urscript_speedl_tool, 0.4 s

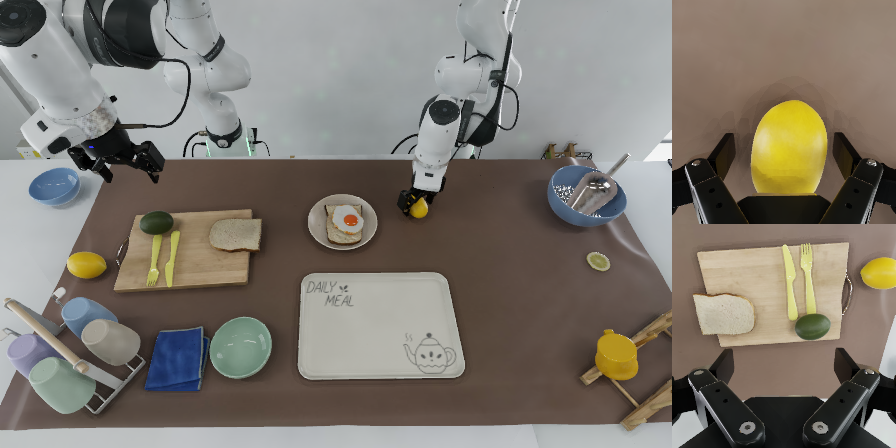R -399 564 526, -4 99 14, -100 -4 -2, 88. L 246 872 706, 0 100 0, -86 0 -52, 85. Camera 889, 1 80 60, 100 -1 0

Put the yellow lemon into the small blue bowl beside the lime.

speedl(in_tool([-0.054, -0.249, 0.059, 0.00, 0.06, -0.18]), a=5) # right
rq_move(0) # right
speedl(in_tool([0.002, 0.001, -0.087, 0.00, 0.00, 0.00]), a=5) # left
rq_move(9) # left
